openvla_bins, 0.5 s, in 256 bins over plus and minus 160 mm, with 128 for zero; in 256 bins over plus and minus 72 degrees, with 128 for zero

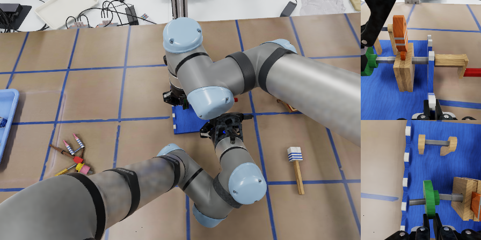R 16 -49 688, 4 37 93, 98 -17 3, 10. L 118 -3 711, -7 -46 89, 99 -14 1, 10. Camera 698, -5 -41 -91

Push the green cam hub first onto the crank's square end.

124 129 128 128 128 129 0 129 128 127 128 128 128 0
